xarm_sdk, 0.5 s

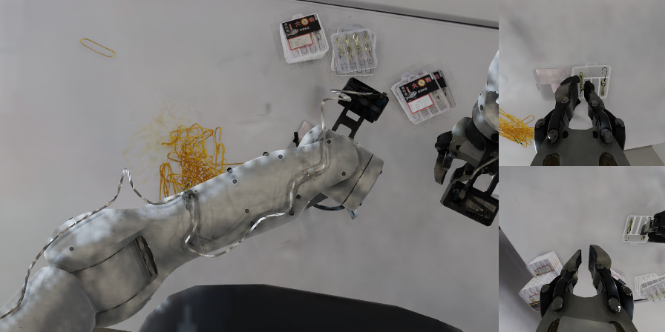R 391 -265 90, -36 12 -93, 31 95 0, 13. L 409 -103 16, 26 -12 -96, -39 -92 1, 7. Camera 189 15 1028, 18 3 -98, 14 -99 0
right.set_servo_cartesian([391.1, -265.5, 89.6, 179.8, -22.1, 161.9])
right.set_gripper_position(92)
left.set_servo_cartesian([408.6, -103.4, 15.9, 179.4, -16.6, -22.8])
left.set_gripper_position(50)

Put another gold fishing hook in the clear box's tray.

right.set_servo_cartesian([391.0, -265.3, 89.6, 179.7, -22.1, 161.9])
right.set_gripper_position(91)
left.set_servo_cartesian([410.9, -100.6, 16.4, 179.4, -16.7, -22.8])
left.set_gripper_position(156)
